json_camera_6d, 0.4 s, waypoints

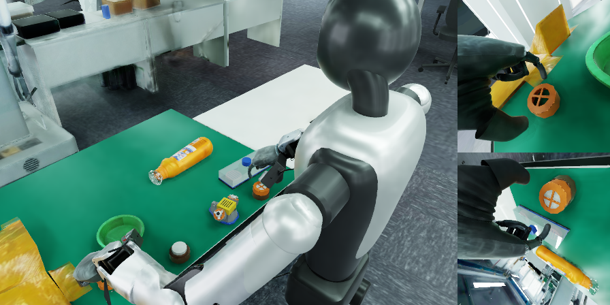R 123 96 1255, -2 79 61, -94 -22 26, 82, tips 36 85 126, 40 165 138, 23 110 67, 1 114 69, -21 114 67. L -340 342 991, -1 81 58, 99 9 -12, 76, tips 65 -83 136, 75 -154 141, 47 -101 73, 25 -111 71, 5 -114 70. Camera 886, 0 -81 -58
{"right": {"position": [0.123, 0.096, 1.255], "rotation": [-0.336, 0.568, -0.751, -0.942, -0.220, 0.256], "gripper": 0.082, "thumb": [0.036, 0.085, 0.126], "index": [0.040, 0.165, 0.138], "middle": [0.023, 0.110, 0.067], "ring": [0.001, 0.114, 0.069], "little": [-0.021, 0.114, 0.067]}, "left": {"position": [-0.340, 0.342, 0.991], "rotation": [0.152, -0.572, 0.806, 0.988, 0.093, -0.120], "gripper": 0.076, "thumb": [0.065, -0.083, 0.136], "index": [0.075, -0.154, 0.141], "middle": [0.047, -0.101, 0.073], "ring": [0.025, -0.111, 0.071], "little": [0.005, -0.114, 0.070]}}

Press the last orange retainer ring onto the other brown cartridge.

{"right": {"position": [0.123, 0.096, 1.255], "rotation": [-0.345, 0.566, -0.749, -0.938, -0.226, 0.261], "gripper": 0.086, "thumb": [0.036, 0.086, 0.126], "index": [0.040, 0.164, 0.138], "middle": [0.023, 0.110, 0.067], "ring": [0.001, 0.114, 0.069], "little": [-0.021, 0.114, 0.067]}, "left": {"position": [-0.338, 0.351, 0.999], "rotation": [0.151, -0.571, 0.807, 0.988, 0.087, -0.124], "gripper": 0.050, "thumb": [0.074, -0.105, 0.123], "index": [0.073, -0.145, 0.141], "middle": [0.047, -0.101, 0.073], "ring": [0.025, -0.111, 0.071], "little": [0.005, -0.114, 0.070]}}
